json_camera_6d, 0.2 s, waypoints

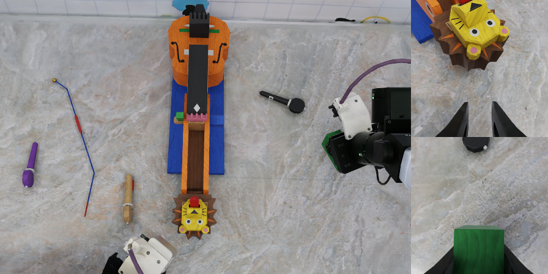R 260 17 878, -21 -2 98, 92 -33 19, 31. L -72 204 739, 49 -28 82, 78 57 -27, 19. Camera 841, 2 -47 -88
{"right": {"position": [0.260, 0.017, 0.878], "rotation": [-0.323, -0.942, -0.091, 0.923, -0.335, 0.192], "gripper": 0.031}, "left": {"position": [-0.072, 0.204, 0.739], "rotation": [0.389, -0.774, -0.499, 0.780, 0.566, -0.269], "gripper": 0.019}}

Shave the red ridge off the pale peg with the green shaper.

{"right": {"position": [0.260, 0.018, 0.869], "rotation": [-0.323, -0.942, -0.091, 0.922, -0.335, 0.192], "gripper": 0.000}, "left": {"position": [-0.072, 0.204, 0.738], "rotation": [0.388, -0.774, -0.501, 0.780, 0.565, -0.270], "gripper": 0.019}}
